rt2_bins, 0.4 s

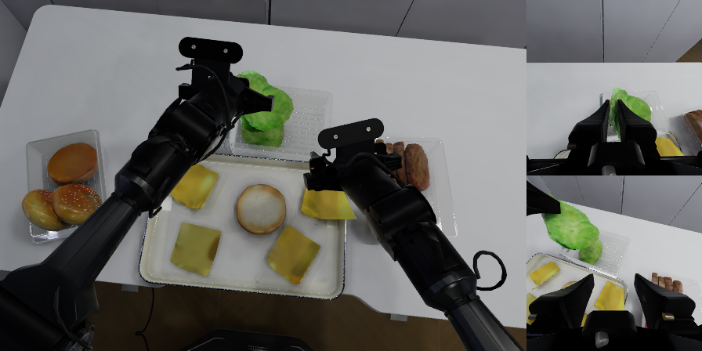R 415 -88 152, 64 23 -73, 34 -94 1, 69. L 509 84 179, 72 -15 -67, -10 -99 10, 13. Camera 156 11 759, 33 3 -95, 11 -99 1

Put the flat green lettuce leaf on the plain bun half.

0 128 128 128 128 128 128 77 128 126 128 128 128 128 236
